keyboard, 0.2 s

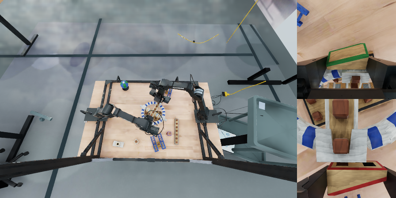R 94 958 423, -8 99 -14, -86 0 52, 63. L -7 966 191, 13 96 25, -87 -1 50, 63. Camera 1046, 0 91 41, 100 0 0

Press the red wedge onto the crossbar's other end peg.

R> a2 r1 s1 x41 L> x41
